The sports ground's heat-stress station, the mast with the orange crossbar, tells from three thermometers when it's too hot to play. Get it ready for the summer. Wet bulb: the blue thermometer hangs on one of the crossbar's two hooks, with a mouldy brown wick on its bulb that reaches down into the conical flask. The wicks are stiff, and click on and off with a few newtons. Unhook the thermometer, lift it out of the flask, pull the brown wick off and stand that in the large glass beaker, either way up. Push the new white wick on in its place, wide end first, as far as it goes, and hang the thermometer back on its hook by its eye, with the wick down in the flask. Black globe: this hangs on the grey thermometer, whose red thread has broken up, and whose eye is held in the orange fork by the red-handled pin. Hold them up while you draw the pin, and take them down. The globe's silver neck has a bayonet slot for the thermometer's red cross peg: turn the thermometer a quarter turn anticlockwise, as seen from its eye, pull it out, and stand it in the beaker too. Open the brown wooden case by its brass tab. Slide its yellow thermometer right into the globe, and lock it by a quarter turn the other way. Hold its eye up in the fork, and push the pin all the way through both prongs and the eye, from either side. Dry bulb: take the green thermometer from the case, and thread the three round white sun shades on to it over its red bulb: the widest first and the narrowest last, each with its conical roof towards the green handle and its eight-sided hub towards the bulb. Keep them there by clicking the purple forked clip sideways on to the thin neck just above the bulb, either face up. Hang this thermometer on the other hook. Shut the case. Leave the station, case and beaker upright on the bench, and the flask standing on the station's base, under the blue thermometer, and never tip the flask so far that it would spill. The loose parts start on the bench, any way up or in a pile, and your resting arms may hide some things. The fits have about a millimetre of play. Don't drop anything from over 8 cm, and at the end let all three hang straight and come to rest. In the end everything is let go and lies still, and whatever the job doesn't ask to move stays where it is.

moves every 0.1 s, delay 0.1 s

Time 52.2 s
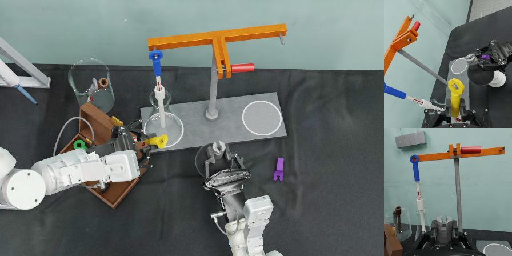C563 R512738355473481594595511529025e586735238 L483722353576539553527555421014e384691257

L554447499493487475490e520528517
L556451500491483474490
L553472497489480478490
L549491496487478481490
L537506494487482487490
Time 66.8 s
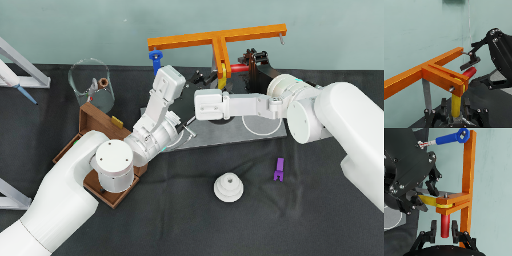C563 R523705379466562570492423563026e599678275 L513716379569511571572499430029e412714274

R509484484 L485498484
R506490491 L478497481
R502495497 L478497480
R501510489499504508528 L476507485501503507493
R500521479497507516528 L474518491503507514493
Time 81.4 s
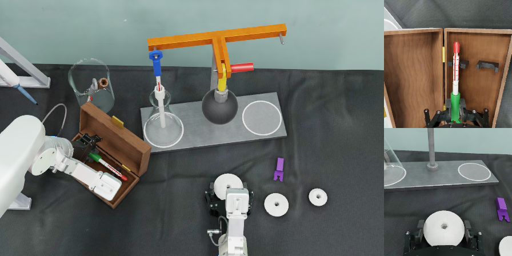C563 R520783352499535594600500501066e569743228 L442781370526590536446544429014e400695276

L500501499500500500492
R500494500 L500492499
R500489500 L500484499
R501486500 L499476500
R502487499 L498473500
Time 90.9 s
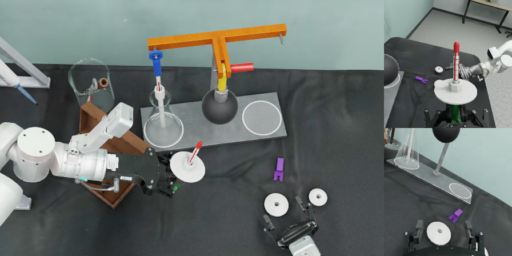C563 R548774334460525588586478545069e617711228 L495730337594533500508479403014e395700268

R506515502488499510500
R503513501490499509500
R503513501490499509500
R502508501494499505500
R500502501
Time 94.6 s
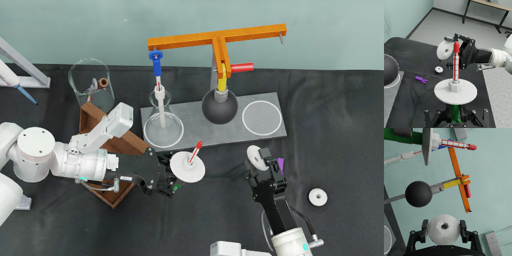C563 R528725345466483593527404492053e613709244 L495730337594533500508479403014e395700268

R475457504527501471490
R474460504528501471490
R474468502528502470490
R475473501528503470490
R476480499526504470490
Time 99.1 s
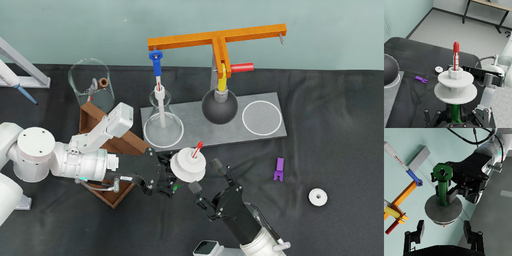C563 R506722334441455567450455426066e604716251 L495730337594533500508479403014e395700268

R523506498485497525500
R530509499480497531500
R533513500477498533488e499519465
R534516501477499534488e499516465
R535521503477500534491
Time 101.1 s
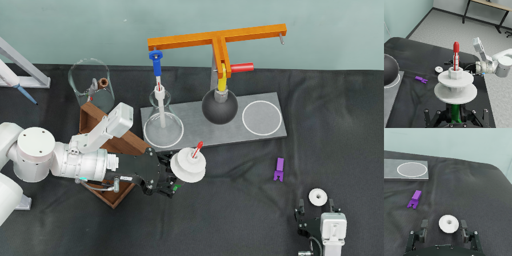C563 R567777339503532595600494499055e602728212 L495730337594533500508479403014e395700268

R509510498497502507500
R505503499
hold
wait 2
R501504510
R502507519501501499500
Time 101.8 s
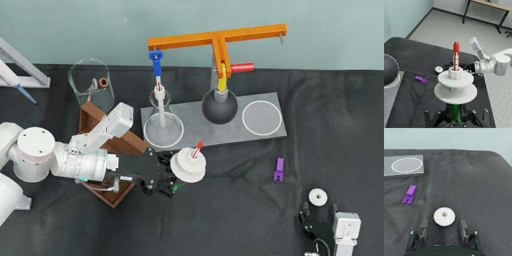C563 R570780339502536593600502497055e602728211 L495730337594533500508479403014e395700268

R500506521
R498505517
R499502510500500500474
R499500504500500500474
R498500501500500500482
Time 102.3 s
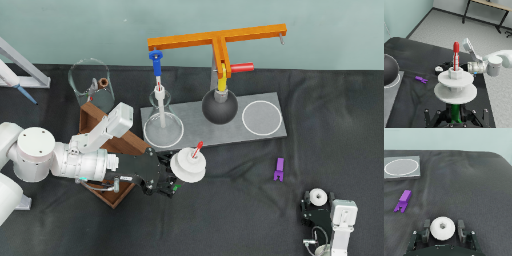C563 R570783346504535594600501495040e599731216 L495730337594533500508479403014e395700268

R498501500500500500489
R499500500500500500489
R499500500500500500489
R497483500502499497490
R494466500504499494490
R490458501509499490490
R486461501512499487490
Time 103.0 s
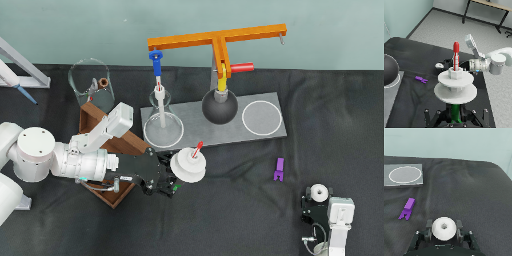C563 R569774347505530595600495496040e600730216 L495730337594533500508479403014e395700268

R477453500518498479490
R470439501523498472490
R465435501525498470490
R466436502525499469490
R467440502524500468490
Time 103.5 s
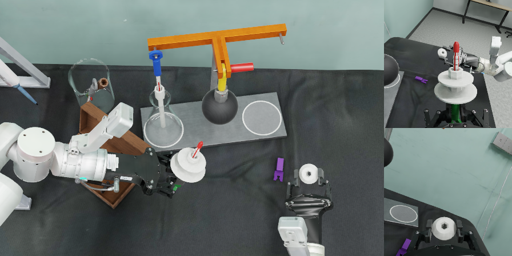C563 R556746346508489599588453488040e599731220 L495730337594533500508479403014e395700268

R468441502523501467490
R469445502522501467490
R470447502522501467490
R469454501522502466490
R469459501522502465490
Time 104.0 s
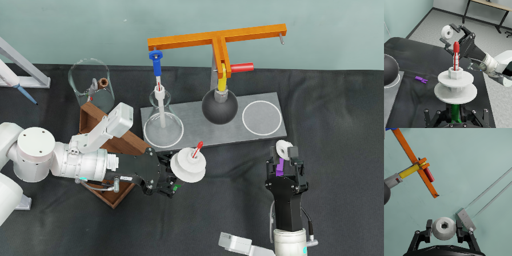C563 R538716346487447584543421457040e598729233 L495730337594533500508479403014e395700268

R468467501522502465490
R468472502523502466490
R466479502523501466490
R464482502524501466490
R466486502523501468490
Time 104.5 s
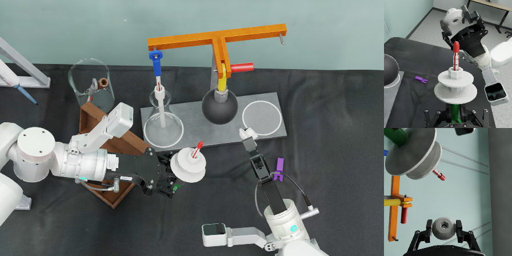C563 R521704344454435561499432427040e600723246 L495730337594533500508479403014e395700268

R467488502522501471490
R474491502518501477490e499486519
R480492502515501482490
R487497501509501490490
R493499501505501495490
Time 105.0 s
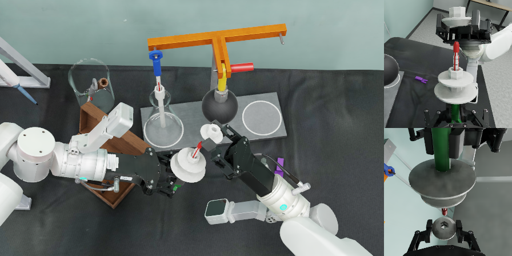C563 R507701344429444542475465410040e600716255 L495730337594533500508479403014e395700268

R495504499
R498504499
R499503500
hold
hold
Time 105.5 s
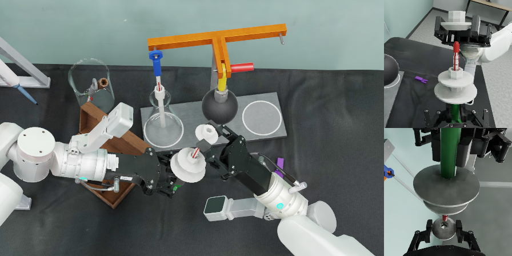C563 R505702344427445540474468409040e599715257 L495730337594533500508479403014e395700268

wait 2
R498503498499500500490
R497506497499499499490
R496510497
R496511498
R495514497
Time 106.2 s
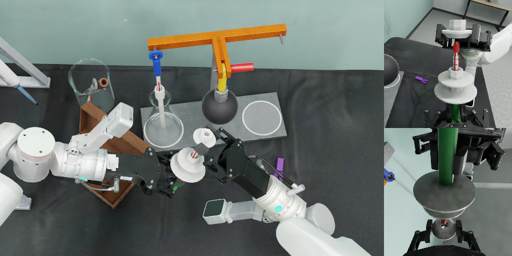C563 R504705343426446540474468409040e599717257 L495730337594533500508479403014e395700268

R494515496
R493518496
R493520495
R494516496
R496510498
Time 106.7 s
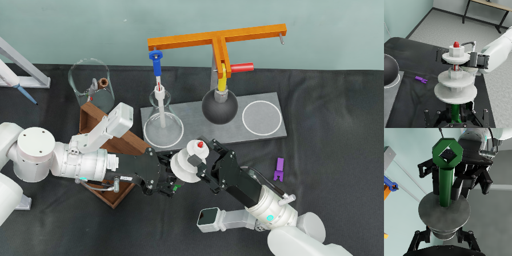C563 R501713341426446540474468409040e596719256 L495730337594533500508479403014e395700268

R499503500500500500515
R500501500500500500515
R500500500500500500512
hold
hold
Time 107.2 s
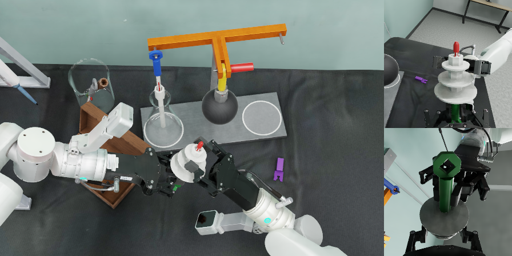C563 R501714341426446540474468409053e595720256 L495730337594533500508479403014e395700268

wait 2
R507506496
R515511492
R525517491496502503500
R531518492493503506500
R528516494489504511500
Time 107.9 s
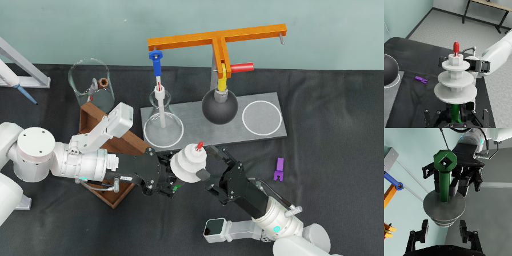C563 R509719338429444543475463411053e597722251 L495730337594533500508479403014e395700268

R525512499487505515500
R529514500481507521500
R536517501475508526500
R539520500472509528475
R540520501472510529475
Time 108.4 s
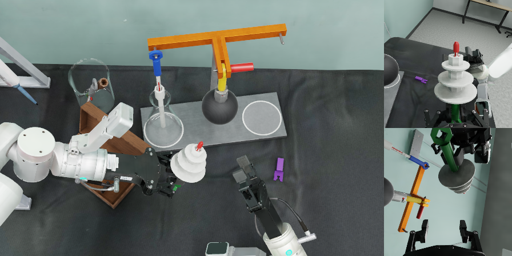C563 R524725339456442569484430431050e599727240 L495730337594533500508479403014e395700268

R537519503472509529482
R535518504473509529500
R533516505473509529500
R532516507473509529500
R528515509473508529500
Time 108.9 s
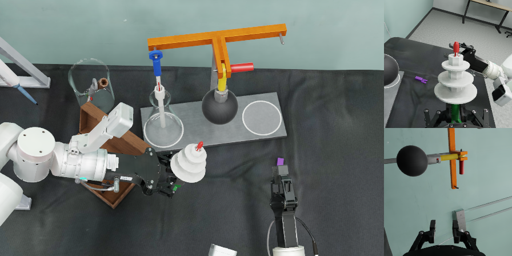C563 R544736343497479598525405480028e600729226 L495730337594533500508479403014e395700268

R526514511474508530500
R522512514474508530500
R519512517474507529500
R515512519474508529500
R513512522474509528500
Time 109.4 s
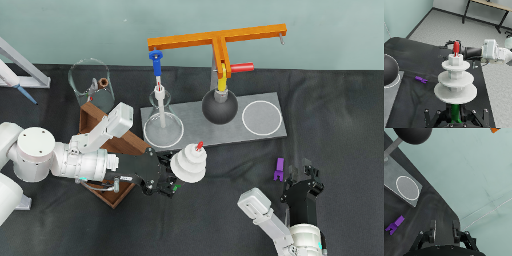C563 R554746349508528596565426516028e598731226 L495730337594533500508479403014e395700268

R506514524474511527500
R504518525473513526500
R495523524473516524500
R492527523474520521500
R492540519470528519500e484469569
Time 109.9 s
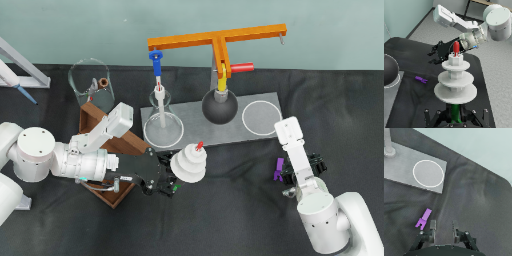C563 R554758359502571570594474524028e585732246 L495730337594533500508479403014e395700268

R492551517465536520500e454476569
R489546512469533518500e451481558
R483537507476527515500e458483545
R485522504485519510500e474486529
R491511504493511506500
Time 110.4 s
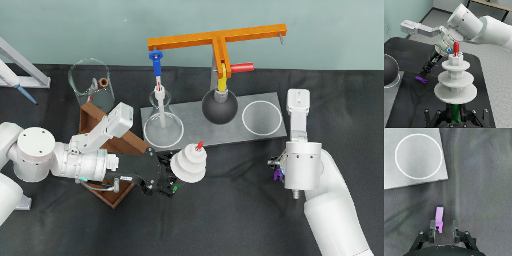C563 R551775362507591540600497491028e575726263 L495730337594533500508479403014e395700268

R498504504498505503500
R499501502
R499498502
R499498501
R499498501
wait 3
R501509504499501500500
R502518508498501500500
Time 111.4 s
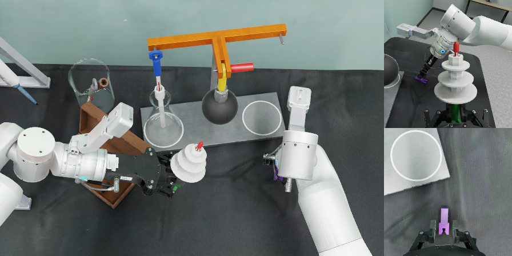C563 R550777364506593536599500484028e572723266 L495730337594533500508479403014e395700268

R502520507
R502515506498501500500e505487511
R501508503499500500478e507489508
R506502502500500498478
R503484500501499500486
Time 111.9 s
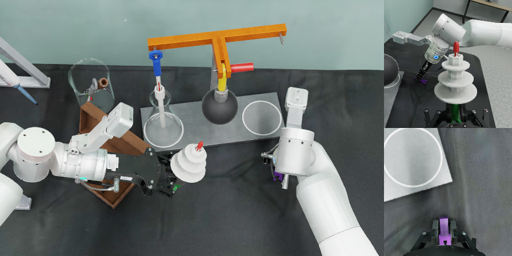C563 R550784366506594533599500483017e573719270 L495730337594533500508479403014e395700268

R499467498501499502493
R497457497505497505493 L505503501502500501490
R495457495508495507493e533497489 L509505502504500501490
R494447490511493510490e546494483 L522513504509502501490
R497435488514491511490 L531520508513503501490
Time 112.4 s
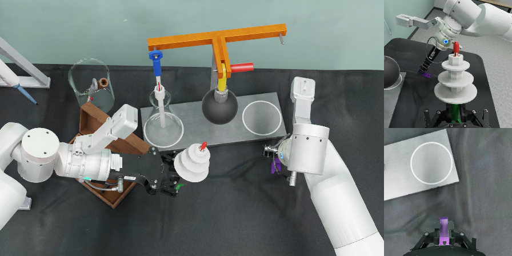C563 R546763364492590542599513490014e582719266 L498733339594534502507486401014e398702270

R495428488516491513490 L547530512517504502490
R493430486515490514490 L556537516522504502490
R494443488512492511490e538482483 L561537514522504502490
R496457491510494508490e535478487 L558536513521504502490
R502475493506497503490 L543526510515503502490
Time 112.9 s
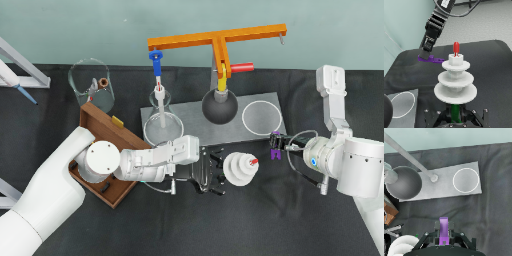C563 R541732358465574558593536511014e599715258 L524750347593536510501524403014e413709278

R501485493504498502490 L529518507510502501490
R500495493 L512508505505501500490
R502501494e512491494 L504504501
R502503496e510491497
R503501498
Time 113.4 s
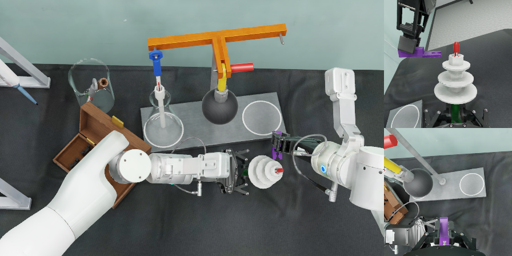C563 R541728355463571560592537513014e605712255 L531754348593536511499532405014e422712281

R500500500
hold
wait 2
R500502497
R499503495499500500490
R500504492
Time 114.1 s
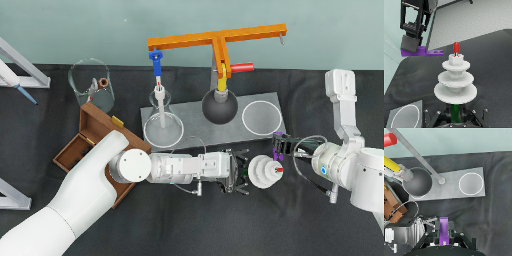C563 R541728355463571560592537514014e606710254 L531754349593536511499532405014e422712281

R500505491
R501506490e510495492
R501506491e510494492
R501504492
R500503493
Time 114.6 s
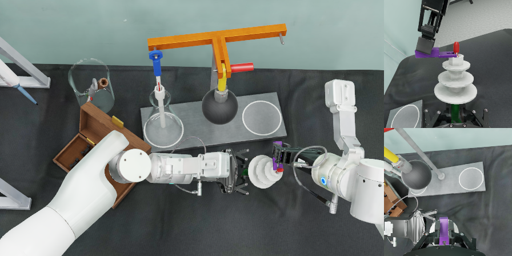C563 R541730351463571560592537513014e609709251 L531754348593536511499532405014e422712281

R500504493
R501504493
R500503495
R500502497
R500500500
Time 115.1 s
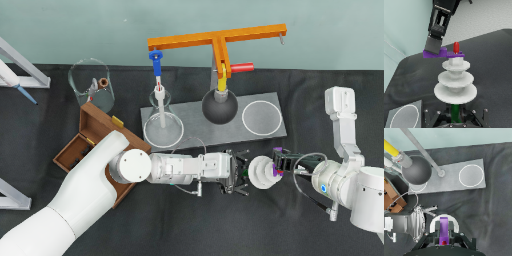C563 R541731348463571559592537513014e610709249 L531754348593536511498532405014e422712281

R500500501
hold
hold
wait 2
R500501500500500500515
R500501500500500500515
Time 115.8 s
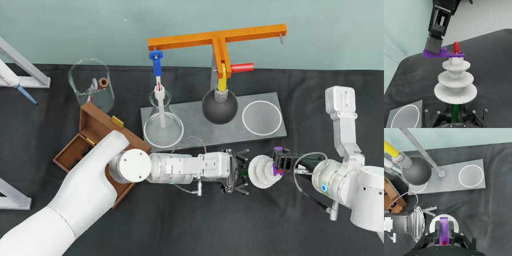C563 R541731349463571559592537513015e611709249 L531754348593536511499532405014e422712281

R503494494500500500513
R506488489
R510483487 L501498501503500503490
R511483487 L501497503507500505490
R507489492 L503493505513501508490
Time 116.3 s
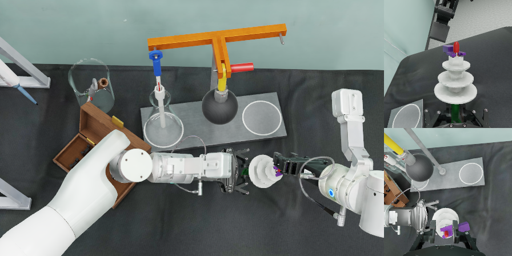C563 R543727344462572559592537514028e613707247 L531754349592538512498535406014e422710282

R504496498 L503493507516502511490
R503496499501499499500 L505485511524503516490
R504493499502497499500 L506482516531503521490
R507486498505494498500 L509476516535504522490
R510481497506492497500e513484490 L509476516535505522490
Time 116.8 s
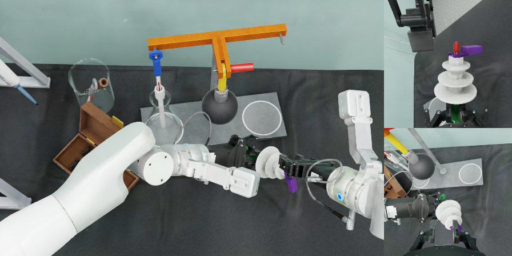C563 R544723343461571559592536518028e615705245 L533749356578555529480566428014e421702286

R514477496510490496500e517481482 L510475515534505522490
R519474496515488495500 L510474516534505522490
R521479495517489496500 L511473517534505522490
R521486494517490497500 L510474518534505522490
R524491490516490494500e519467459 L509474518535505523490
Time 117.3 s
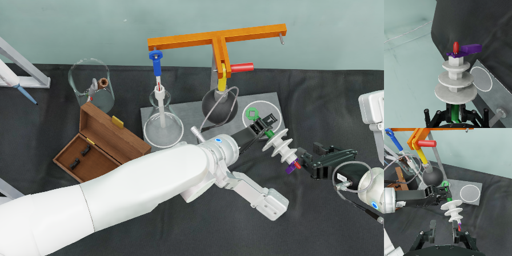C563 R551710341450555567586522546028e623696233 L536735367555554563442579483014e429686293

R528494487515489490500e518455459 L508474519535504523490
R524498488509492490500 L509475520534503523490e529480507
R518501490503496492500 L508476522534502523490e532483505
R511498493503497495500 L507477524534501523490
R509497494503497495500 L507477524534501524490
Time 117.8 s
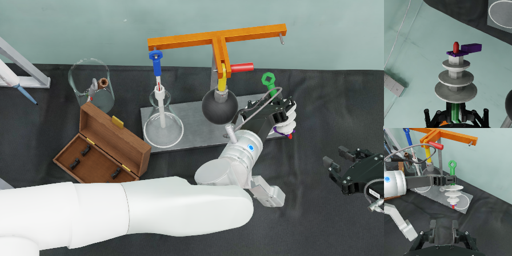C563 R560708337448550569581504558028e628683220 L539723377542531586416549523014e441677297

R506500496501498497500 L506480521529501521490
R502499499 L505484518525500518490
L504487515520500514490
L504489512516500512490e513508498
L501493507509500507490e504508500
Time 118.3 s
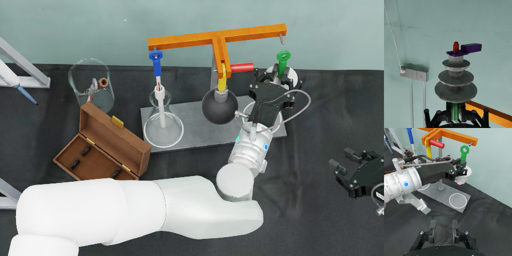C563 R562708336448551569580501560028e629680218 L541714386537503593407505537014e455672297

L499501503
hold
hold
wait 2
L500500504500501500490
L500501509500503500490
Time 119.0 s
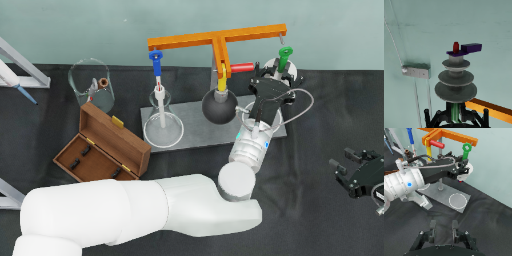C563 R562708336448551569580501560028e629680218 L542713388537500593407500537014e455674296

L498501510
L495501510
L497501509e497511500
L498502510e497514500
L496504510
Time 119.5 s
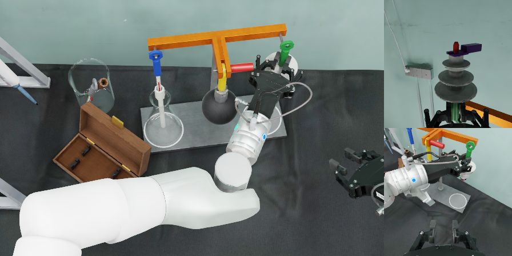C563 R562708336448551569580501560028e629680218 L542713392540500592408499540014e455677296

L496504510
L496504509
L498504506
L500503502
hold
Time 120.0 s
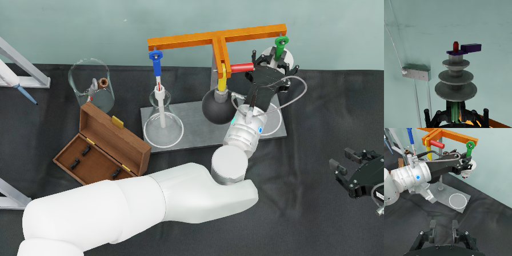C563 R562708336448551569580501560028e629680218 L540715395539500592408500539014e455681296

Le498505500
Le498505500
L497501501
L498500501
hold
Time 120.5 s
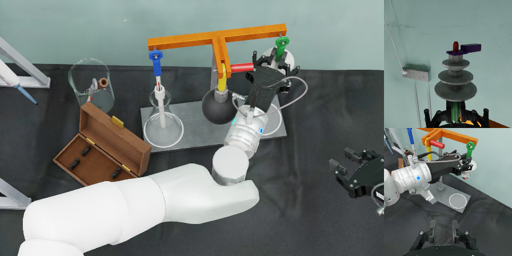C563 R562708336448551569580501560028e629680218 L541716395539500592408500539014e455682296

hold
hold
hold
hold
hold
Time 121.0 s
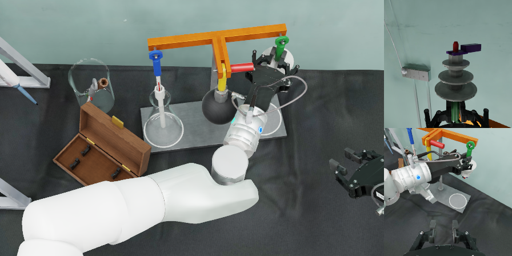C563 R562708336448551569580501560028e629680218 L541715396539500592408500539014e455682296

L500500500500500500517
L500500500500500500517
L500500500500500500514
hold
hold
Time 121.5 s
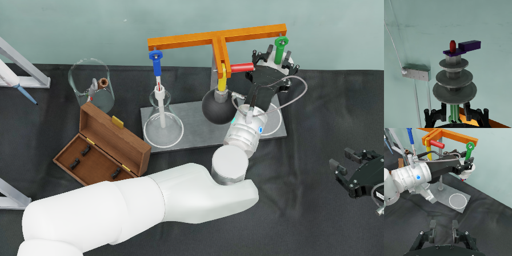C563 R562708336448551569580501560028e629680218 L541715396539500592408500539029e454682296

hold
hold
L496501489
L491500479
L489502470497500498516
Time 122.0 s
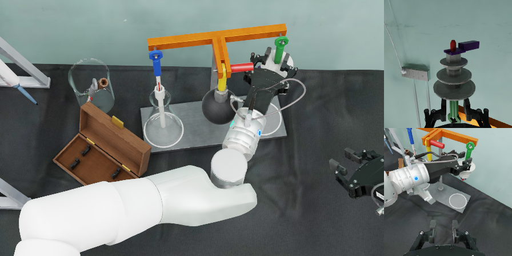C563 R562708336448551569580501560028e629680218 L539715393539500592408500539029e453681296

L487504466494499495516
L491508469490498490511e478503500
L495510475486497487500e482510499
L490514471478493481500
L484517464471490476500
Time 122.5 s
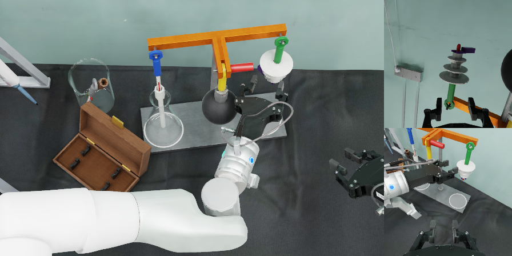C563 R562708336448551569580501560028e629680218 L534719379534510593407521531044e442681296

L477516463470487475500
L470513466470485477500
L461509472471483479500
L454505477473481480500
L452502485477480482500
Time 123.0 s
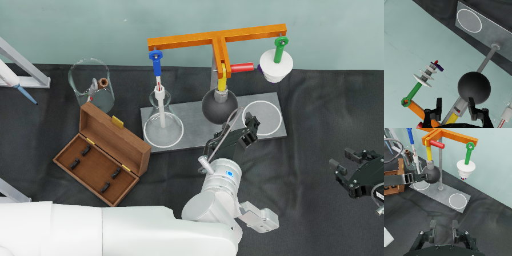C563 R562708336448551569580501560028e629680218 L518727362520548586423562484044e428685294

L454500490481481485500
L451499494482481486500e471490490
L448499496482480486500e469487489
L437495503483475485500
L430497504481470483500
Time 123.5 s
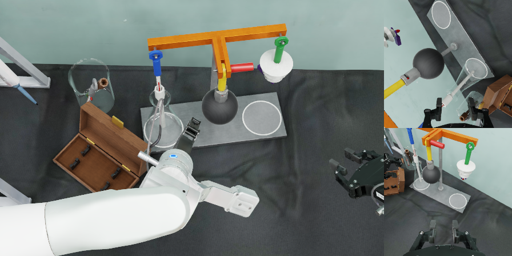C563 R562708336448551569580501560028e629680218 L492729357509572569457565437044e413684288

L427500509481468482500
L429502514482467482500e473492482
L437509518483466481500e482494488
L443510524485466481500
L461521527486467479500
